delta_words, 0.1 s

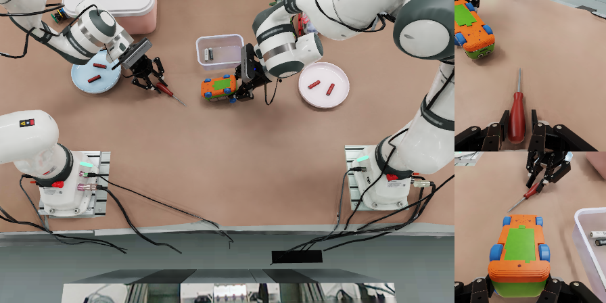R 1 980 526, -71 71 0, -1 -1 100, 61. L -258 1011 548, 59 65 -47, -62 -1 -78, 34. Camera 1030, -1 96 28, 100 1 0

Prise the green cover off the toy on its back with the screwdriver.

R right 1 down 3 tipaway 0 close 40 L right 5 down 1 away 2 tipright 1 close 34
